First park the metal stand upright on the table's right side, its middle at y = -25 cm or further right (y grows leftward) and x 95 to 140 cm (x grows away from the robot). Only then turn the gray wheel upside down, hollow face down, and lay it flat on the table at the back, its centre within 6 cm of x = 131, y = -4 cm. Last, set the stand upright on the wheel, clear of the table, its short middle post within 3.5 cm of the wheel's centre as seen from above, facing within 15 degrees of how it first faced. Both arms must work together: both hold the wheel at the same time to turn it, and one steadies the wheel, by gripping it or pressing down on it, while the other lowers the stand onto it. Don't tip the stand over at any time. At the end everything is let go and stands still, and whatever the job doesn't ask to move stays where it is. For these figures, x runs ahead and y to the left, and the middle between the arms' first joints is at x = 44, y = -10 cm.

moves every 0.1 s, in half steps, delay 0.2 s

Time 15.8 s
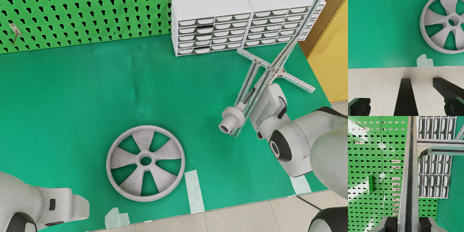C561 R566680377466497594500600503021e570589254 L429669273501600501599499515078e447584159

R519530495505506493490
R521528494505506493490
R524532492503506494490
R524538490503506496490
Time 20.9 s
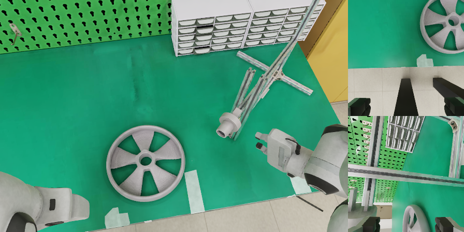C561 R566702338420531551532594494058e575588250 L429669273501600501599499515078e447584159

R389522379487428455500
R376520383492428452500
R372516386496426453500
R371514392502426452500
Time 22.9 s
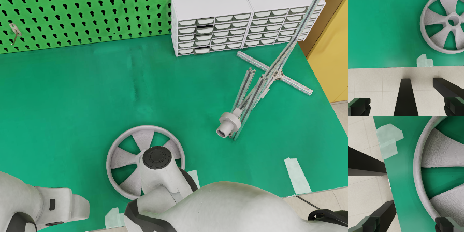C561 R484720298498600492499508600058e542587242 L429669273501600501599499515078e447584159

R476524524515474496500
R487518518509486497500
R493514515504494499500
R500512512
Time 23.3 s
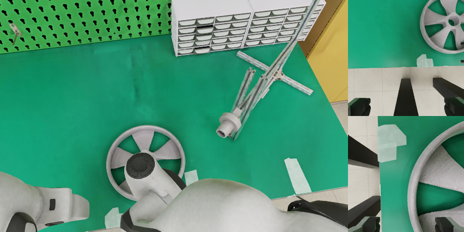C561 R480722300500600499485501599058e539589245 L429669273501600501599499515078e447584159

R502510511
R503510509
R503510509
R501510506
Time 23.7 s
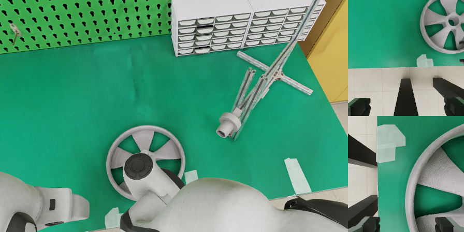C561 R480722300500600499485501599058e539589245 L429669273501600501599499515078e447584159

R499508504
R500504502
hold
hold
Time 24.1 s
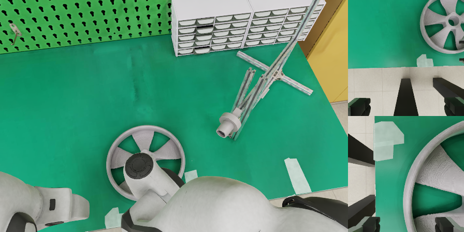C561 R480724301500600499485501599058e538590246 L429669273501600501599499515078e447584159

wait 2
R500508500
R500518500
R500540500
R498560498
R498576500
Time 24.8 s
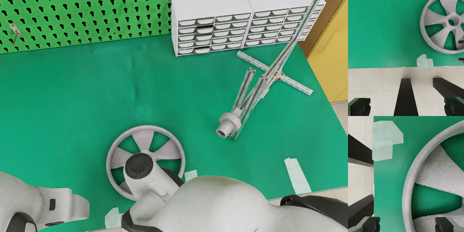C561 R480725301500600500484500599058e537591248 L429669273501600501599499515078e447584159

R496584499500504500500
R495572503
R493558503
R493534505
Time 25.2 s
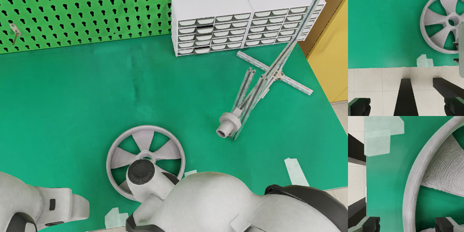C561 R480737301500600500485500599058e533596253 L429669273501600501599499515078e447584159

R493516505
R495504505
R497500504
hold
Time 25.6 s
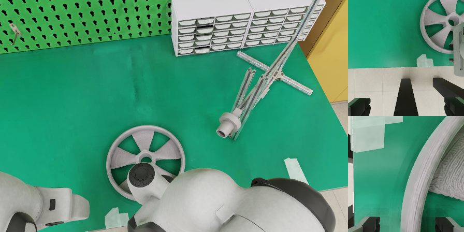C561 R480740301500600500485500599058e531599255 L429669273501600501599499515078e447584159

hold
hold
hold
R500500498500500500460
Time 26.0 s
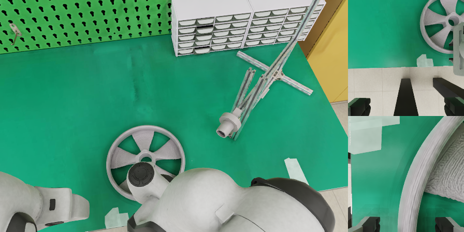C561 R479740301500600500486500599058e531599255 L429669273501600501599499515078e447584159

R500500498500500500460
R500500498500500500460
R500500498500500500478
R502500500500500500484
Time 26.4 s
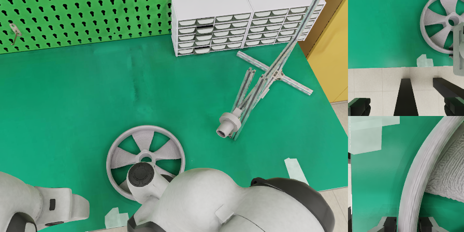C561 R479740301500600500486500599017e531599255 L429669273501600501599499515078e447584159

R502500500500500500484
R502500500500500500484
R502486500 L500500500495500495500
R502474500 L500500500492498490500
R502442500 L500500498481496480500
R502410500 L502500500473494471500
R498362500 L501500504461492457496
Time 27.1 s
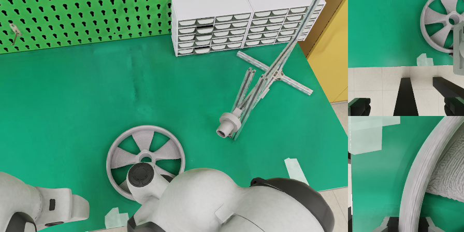C561 R479740301500600500486500599017e532598254 L429669272503600498599498516078e446583161

R497324495498500502490 L503500509452492447500
R490290488494504509490 L504500513447490434500
R487270483491506515490 L503500519442488427500
R479264478486508522490 L504498523441486421500
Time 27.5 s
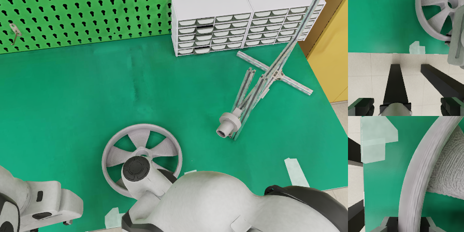C561 R476720303498600500488500599019e538590245 L430668269530592476594476526071e442580173

R472266473481510527490 L504498525443484417500
R460272473478512535480 L507494530446482415500
R448276475477514541479 L509492532448482414500
R437282475474516546480 L510488534454478413496
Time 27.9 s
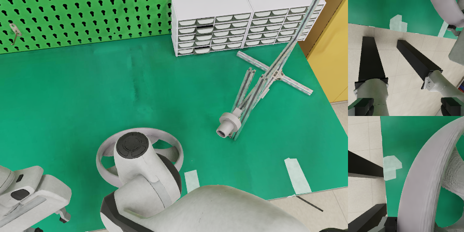C561 R470690301485599492497508600021e548582231 L432667269566563459575451544071e436578194

R429286476471518550490 L510486536460474412500
R427298477470518554490 L516482539465468411500
R428308479470516554490 L519478540469464409500
R438332483473514550490 L529480544473460410500
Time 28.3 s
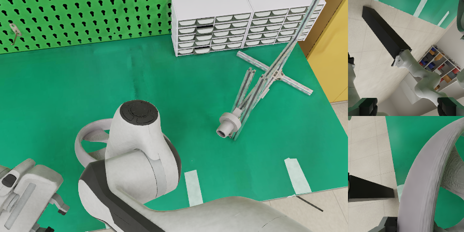C561 R460665300464592484506519598021e553579223 L435664272588525459547437562064e431581211

R446352485476512545490 L535482547477456411500
R460382485482508535490 L548490553483448414500
R469404482485506528490 L559496555486442414500
R481428480490502521490 L574516568490438419500
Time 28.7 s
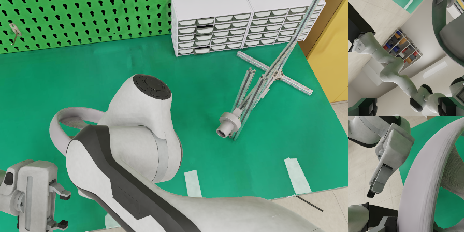C561 R451645300443580479511533594021e554579221 L442660281595475482497436577064e426587225

R489444480493498515490 L586532578493434422500
R496454479496496511490 L585560584496436432496
R498458479496494510490 L581582585498440443500
R498458479498494510490 L564590574500450455500
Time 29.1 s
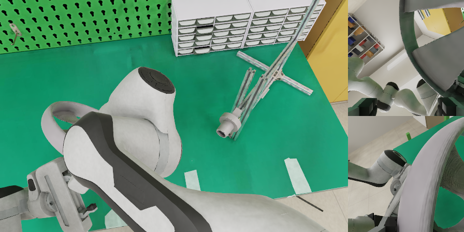C561 R450643300440577478512536593021e555579220 L456664293581442512453448571060e426594237

R498458479498494510490 L548590565502458466505
R499462484501494508490 L528574550502470476500
R502472488501496506490 L513558543505478483500
R503486494 L501534531504486489500
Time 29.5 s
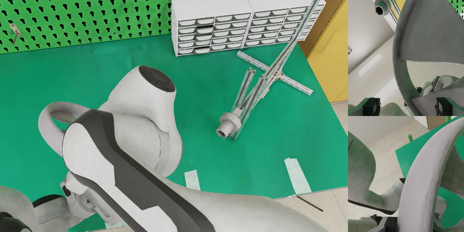C561 R449639298438575476510537592021e555578219 L464675301568432526434457561058e427603248

L497518520505490493500
R500508500 L494506513505492495500
R498512500 L495500507503494494500
R498510500 L495500507503494494500
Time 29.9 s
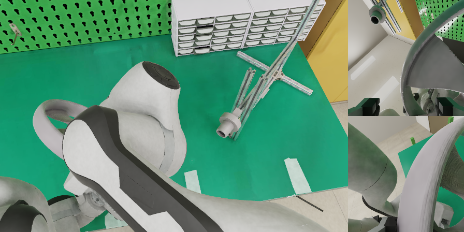C561 R450636297437574476508537593021e556578218 L465680303565430529430458558058e426608253

R498510500 L497500506503496494500
R498506502 L497502504501496496500
R497504504 L499504504
R497502504
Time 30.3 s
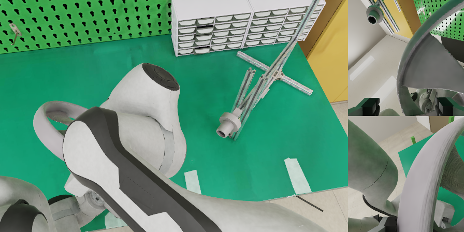C561 R450637297438574475508537592021e556578218 L465679304564429529429459556058e426609253

R497502504
R497500504
R497500504
R497500504
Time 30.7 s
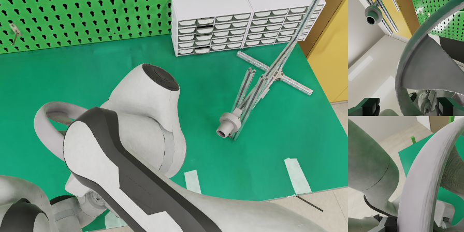C561 R450638297438574475508537592021e556578218 L465680304563428529428459556058e426610254

R497498504
R497498504
R497498504
hold
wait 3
